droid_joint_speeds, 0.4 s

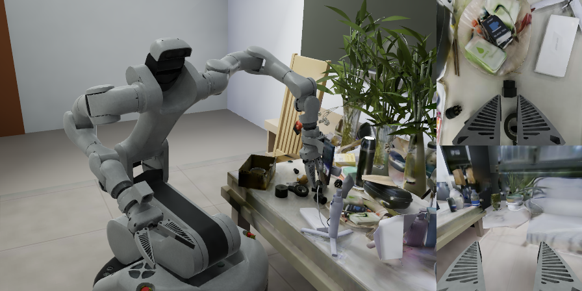R joints -126 9 8 -163 2 -18 10, 336 -267 174, 93 -2 -38, -2 -100 0, 119. L joints 160 65 -94 -124 -77 66 -3, 229 550 86, 15 11 -98, -23 -96 -14, 33. Base. Camera 1147 -859 846, -69 64 -34, 68 73 0

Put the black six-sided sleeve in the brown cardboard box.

[0.00, 0.00, 0.00, 0.00, 0.00, 0.00, 0.00, 0.01, -0.04, 0.11, 0.26, 0.13, 0.11, -0.19, 0.02, 0.50, 0.000, 0.000, 0.000]
